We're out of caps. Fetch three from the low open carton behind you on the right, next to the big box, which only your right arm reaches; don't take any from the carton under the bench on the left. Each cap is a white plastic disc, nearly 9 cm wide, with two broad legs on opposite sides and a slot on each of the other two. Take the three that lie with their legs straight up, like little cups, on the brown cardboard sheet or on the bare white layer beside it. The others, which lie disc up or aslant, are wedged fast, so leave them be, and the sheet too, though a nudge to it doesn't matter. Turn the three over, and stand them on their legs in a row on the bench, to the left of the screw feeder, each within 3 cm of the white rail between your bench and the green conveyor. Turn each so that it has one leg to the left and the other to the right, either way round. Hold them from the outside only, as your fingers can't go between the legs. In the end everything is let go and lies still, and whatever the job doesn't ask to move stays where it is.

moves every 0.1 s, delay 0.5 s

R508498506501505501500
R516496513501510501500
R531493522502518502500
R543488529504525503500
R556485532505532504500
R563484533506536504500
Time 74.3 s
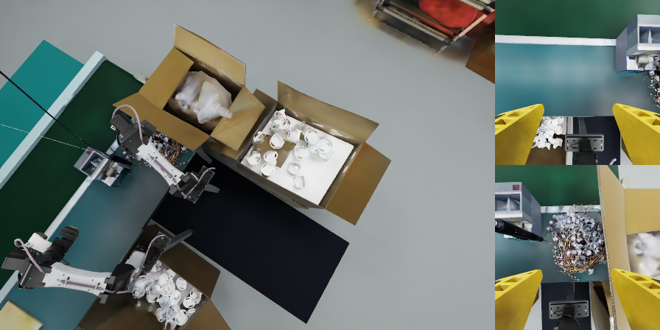C581 R377743319461588526555500584094 L305742206460588527553498585094

R569485532506538504500
R572487530506538503500
R575488527506538503500
R577489524506538502500
R580491521506537501500
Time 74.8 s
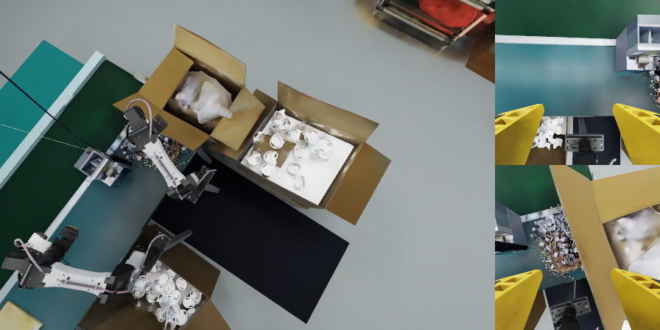C581 R394741331470587539579500561094 L305742206460588527553498585094

R582493518505537501500
R584498515503535500500
R584500512502533500500
R584500507502531500500
R584498503502530500500
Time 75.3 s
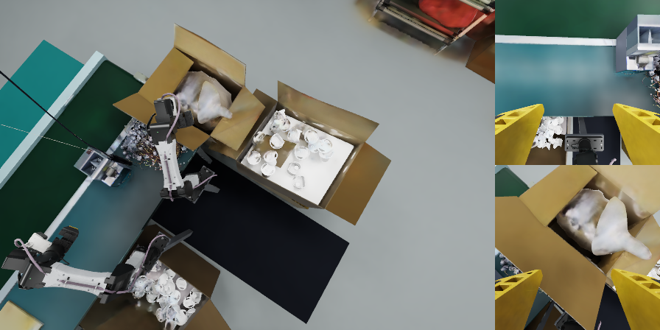C581 R426739343494584553599500512094 L305742206460588527553498585094

R584498498502528499500
R584499495502527499500
R583502488502526499500
R582504484501525499500
R580507478501524499500
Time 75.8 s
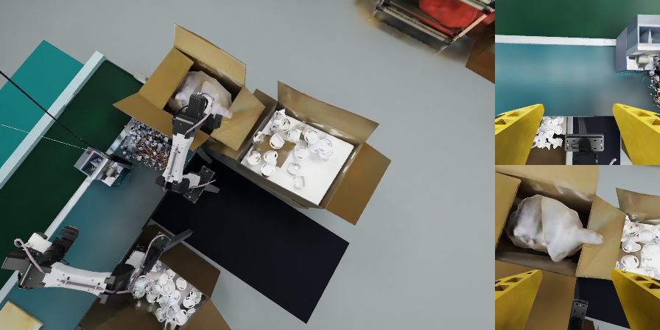C581 R457743346515586549595501469094 L305742206460588527553498585094

R579509476500523499500
R576514472500521500500
R575518471500520499500
R572524469500519500500
R569528469500518500500
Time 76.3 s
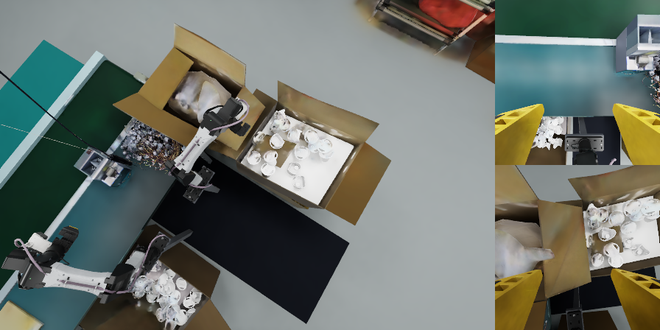C581 R495751340530589536575501434094 L305742206460588527553498585094

R565535470500516500500
R561541471500515499500
R554549474500512499500
R547558475499511501500
R533566479498509503500
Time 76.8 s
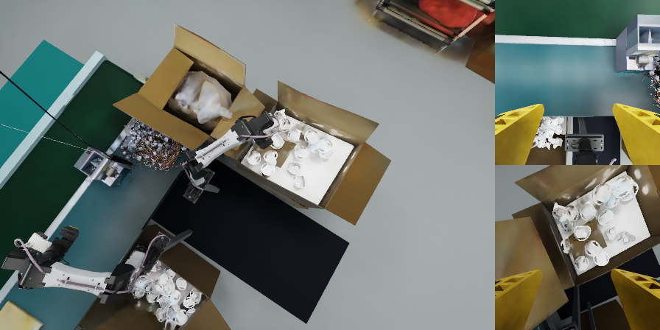C581 R524765327534591523554501416094 L305742206460588527553498585094

R525570484498507504500
R514561489499505503500
R510550492499504502500
R505535493499503501500
R505526494
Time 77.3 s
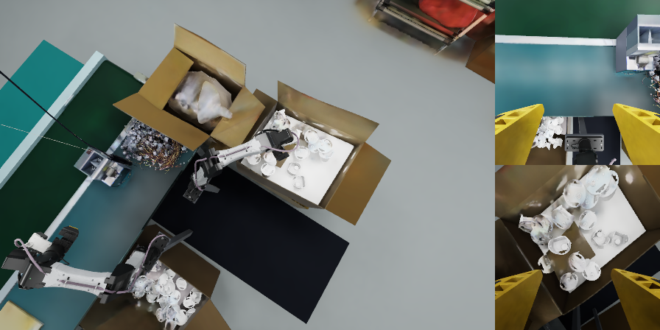C581 R544783318538591518541501409094 L305742206460588527553498585094

R504515494
R504509494
R503506495
R504505495
R503505495
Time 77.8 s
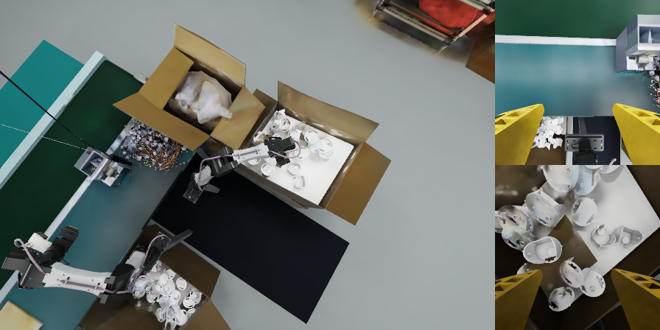C581 R549805316536592515538501408094 L305742206460588527553498585094

R503504495
R502503497
R501501499
hold
hold
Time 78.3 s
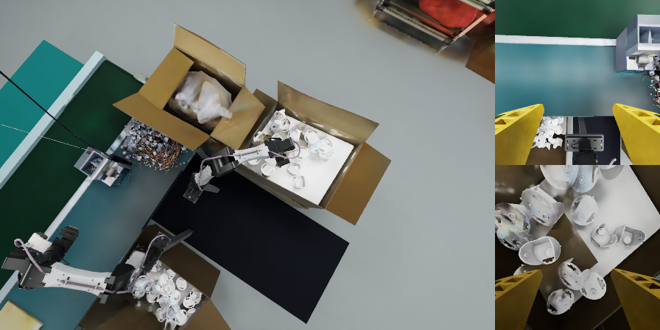C581 R549807315536592515538501407094 L305742206460588527553498585094

hold
R499500514500497501500
R497500527500494502500
R495503550499486506500
R493502572499479508500
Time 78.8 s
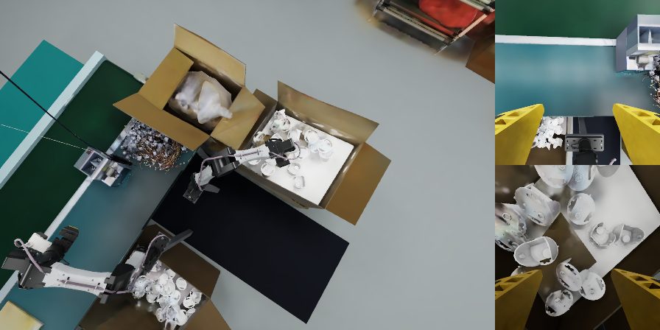C581 R550808314536592514536500407094 L305742206460588527553498585094

R496506572501478506500
R497512561502479504500
R498513537502485503500
R500511522502489502500
R500502513503492500500
R501494512503494499500
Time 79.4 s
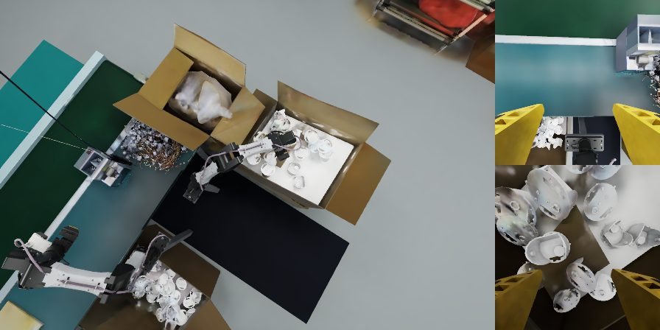C581 R547813327525596513546501411094 L305742206460588527553498585094

R501490511503495499500
R501490511503495499500
R502490510503495499500
R501490510503496499500
R500492508503497499500
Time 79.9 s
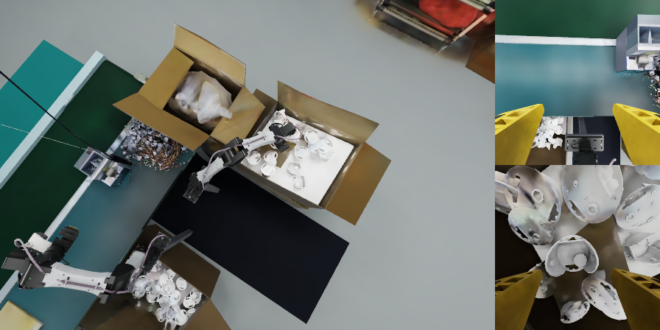C581 R546821337517597515557503418094 L305742206460588527553498585094

R499496505
R500496503
R500497502
R501497502
R501497501
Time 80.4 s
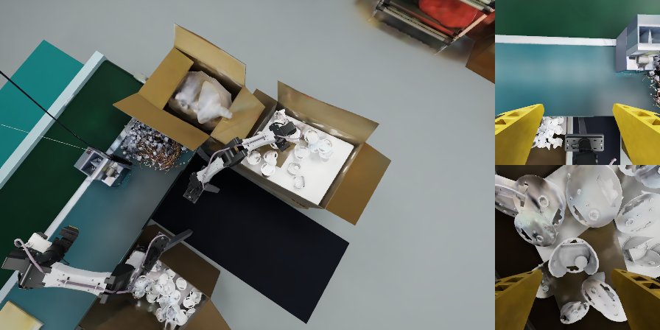C581 R546819338518597517559504419094 L305742206460588527553498585094

R501497501
R501497501
R501497501
R501497501
R500498501
R500498501
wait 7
R500501499
R500505499499499500500
R500506500
R500509499
R500511499
R499512499499498500500
R497516498498498501500
R495520497498498502500
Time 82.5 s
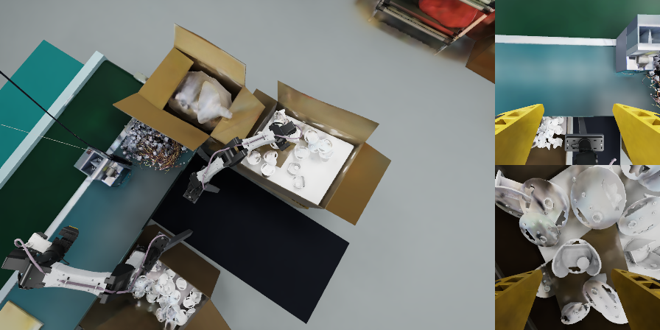C581 R546819339518597519560505420094 L305742206460588527553498585094

R494521496497498503500
R492525495497498504500
R491527494497498505500
R491528494497499505500
R490531494496499505500
R489534494496499505500
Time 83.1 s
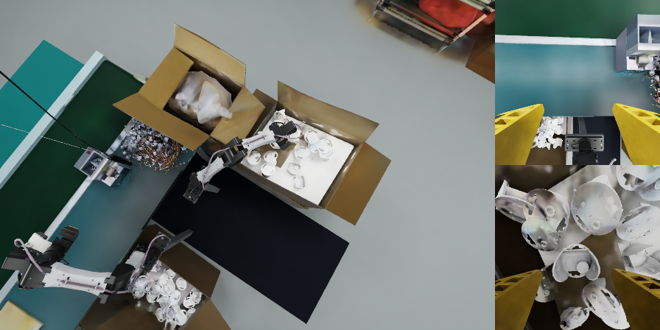C581 R549818341521595521561504421094 L305742206460588527553498585094

R489535493496499506500
R488536492496499506500
R488537493496499506500
R488536492496499506500
R488536492496499506500
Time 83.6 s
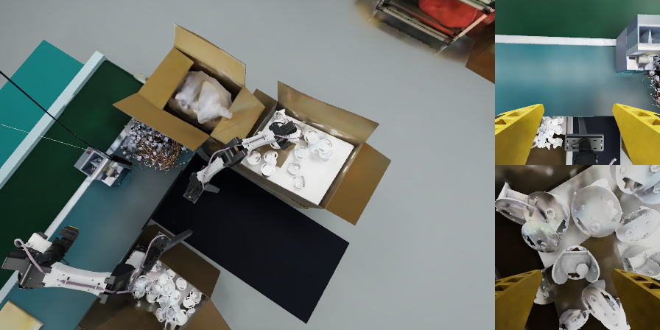C581 R549819341522595522562503421094 L305742206460588527553498585094

R488536492496499506500
R488534492496499506500
R488532492496499506500
R488530493496499506500
R488529493496499506500
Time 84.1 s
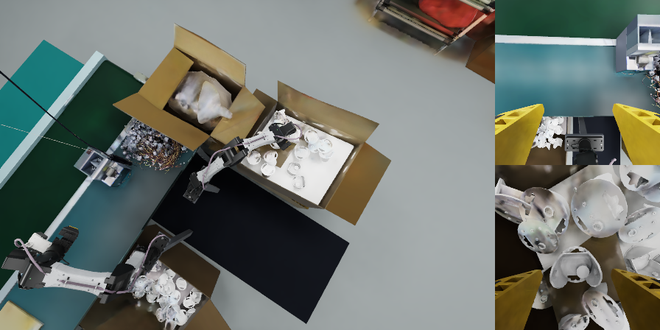C581 R549821341522595522562504421094 L305742206460588527553498585094

R488529493496499506500
R488529493496499506500
R490525493496499505500
R494515496498500503500
R499503498
R501498500
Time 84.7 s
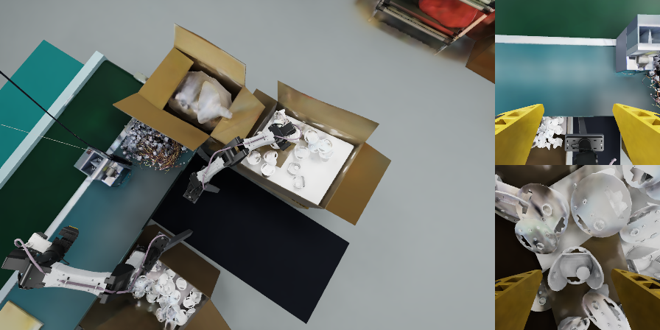C581 R549824341522595521562504421094 L305742206460588527553498585094

R501498500
R501498500
R501498500
R501498500
R501498500
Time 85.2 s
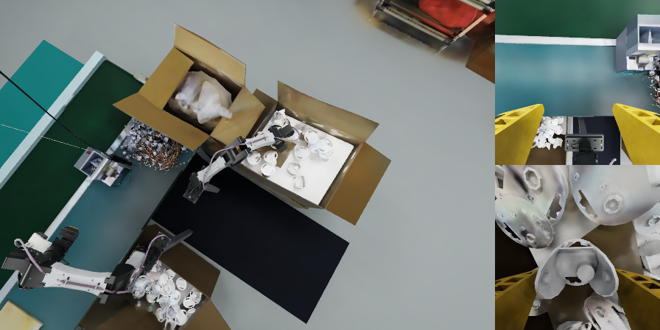C581 R545831339517597519562504422094 L305742206460588527553498585094

R501498500
R501498500
R501498500
R501498500
R500498500
R500498500
hold
R501497500
R501497500
R501497500
R501497500500500500494
R501498500500500500494
R501497500500500500488
R501497500500500500488
R501497500500500500488
R501497500500500500488
R502497501500500499494
R503497501500500499494
R502497501500500499494
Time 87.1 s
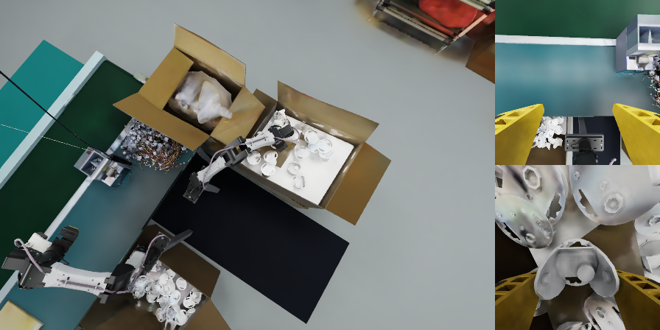C581 R545831339517597518562504422081 L305742206460588527553498585094

R502497501501500499504
R502498502
R502498502
R502498501
R502498501
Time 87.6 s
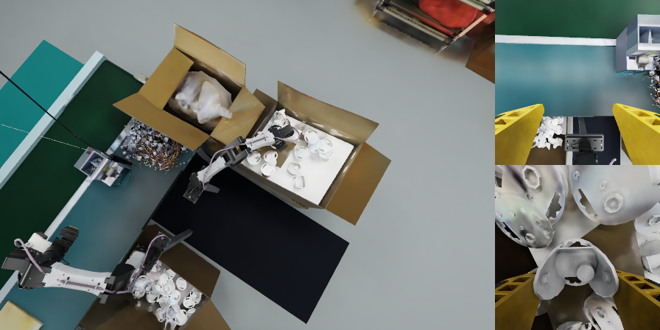C581 R545831339516597518562504422081 L305742206460588527553498585094

R502498501
R502498501
R501498500
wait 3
R501493501 L500500502501500500500
R503486502 L500500504502500500500
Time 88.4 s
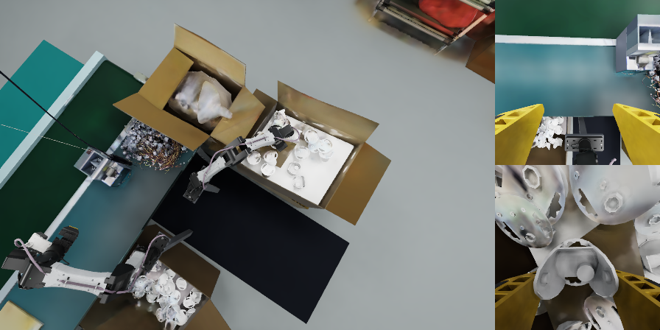C581 R545831339517597518562504422081 L305742206460588527553498585094

R506472503 L500500507505499499500
R509460505 L500500510507498499500
R508445505502500496500 L502500516510498498500
R506435504503500495500 L503499521513498497500
R497421499504500494500 L506498525516498496500
R493410497505500491500 L507496528518497496500
R483405494507501490500 L510495529519497495500
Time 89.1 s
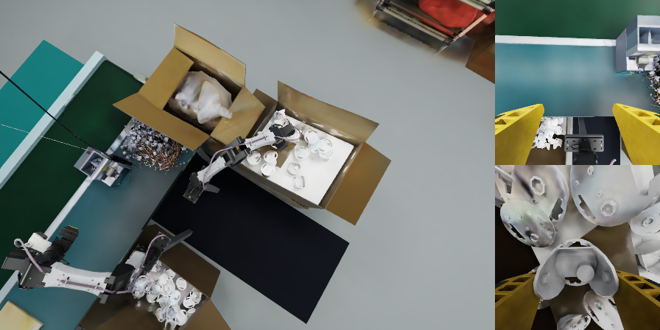C581 R546826339516597518562504422081 L304742206460587528553497585094

R476408492508501490500 L512493529519497494500
R464420489509502492500 L513492528519498494500
R456432489509503494500 L513491528519498493500
R449442493512503495500 L515491527519499492500
R446443498515502495500 L516490527519499492500
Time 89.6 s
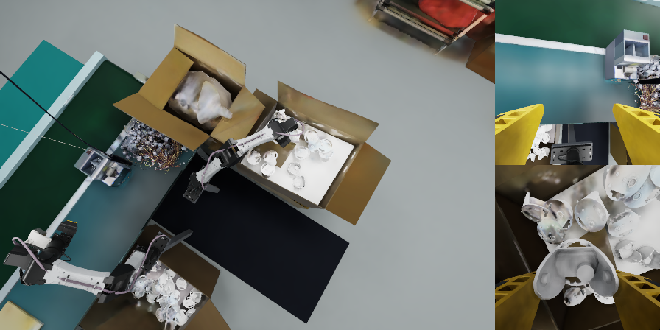C581 R546794339525594523562503422081 L303743215462583540549482585094

R439447503518501496500 L517490526519499491500
R435450507520500497500 L518490526519500491500
R429458512522497500500 L519490525518500490500
R426465515523495502500 L520489525518501489500
R423472518524492506500 L521488524517502489500
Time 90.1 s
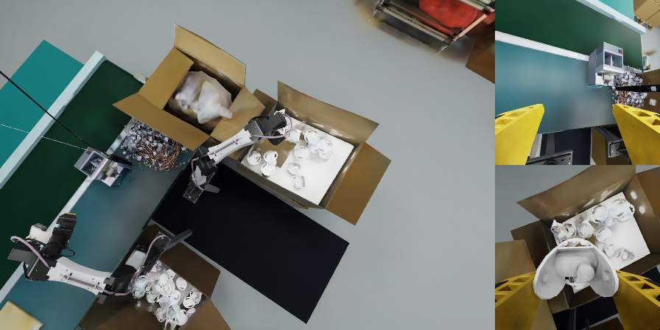C581 R530758334542584535561503420081 L306742225466576555545462581094

R421478521524489510500 L521488523517502488500
R419482521524486513500 L523488522516503488500
R417486521523484516500 L524488521516503487500
R415489518521481520500 L525488520516504487500
R415491515520478522500 L525487519516504487500
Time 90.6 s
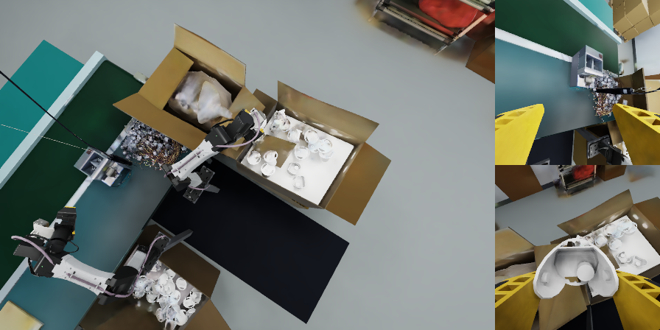C581 R505734337549565558565517426081 L309741233472568567540444573094

R414494510517475524500 L526487518515504486500
R412497506514473526500 L527487518514505485500
R411499500511470527500 L528487516513506485500
R412501496508468528500 L529488515513506485500
R416505489503466529500 L529487514512507485500
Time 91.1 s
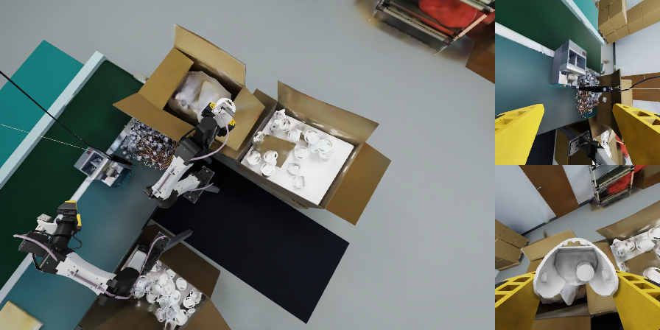C581 R470719343530542586576544452081 L314739241481558579533428561094

R418507485499465528500 L531487513512507484500
R422509479496464527500 L530487512511508484500
R426512476493463525500 L532488510510508484500
R433517472489462523500 L532488509509509484500
R436518469486461521500 L533488508509510484500
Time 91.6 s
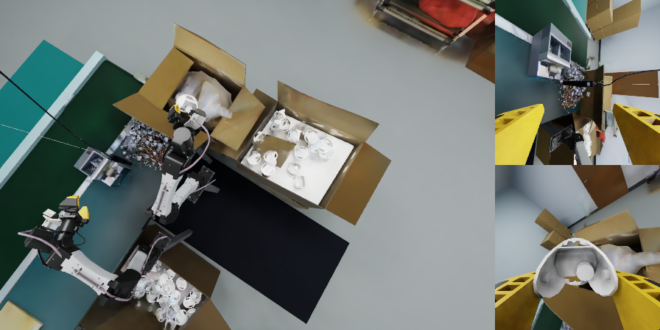C581 R430710340481518596571571501081 L322737249495547588522414547094

R440521466483461518500 L533488507508510484500
R443523463482460516500 L533488506508510483500
R449526461480460512500 L534488504507511483500
R453529459479460510500 L534489502506511483500
R458531457478460507500 L535490501505512483500
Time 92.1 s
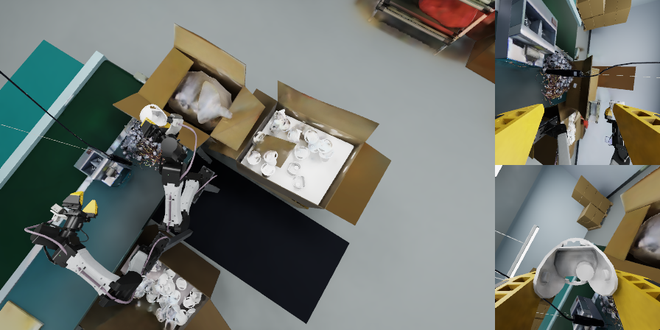C581 R403708328438505578545584530081 L330734254507538592511408537094

R461532454477460504500 L535490501504512484500
R465534451476460501500 L536490500503513484500
R468536448477461499500 L536491499503513484500
R472537448478464497500 L535492498502512485500
R476537448478466494500 L535493497501512485500
